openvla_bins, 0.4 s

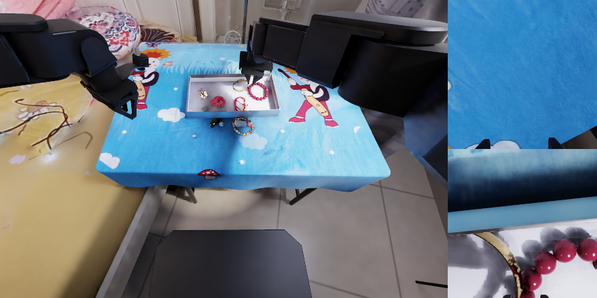R 96 -239 636, -4 37 93, 100 10 0, 13. L -240 -93 451, 0 49 87, 83 49 -28, 29. Base. Camera 469, 0 -50 -87

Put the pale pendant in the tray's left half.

126 133 125 123 129 129 36 128 128 128 128 128 128 77 128 128 128
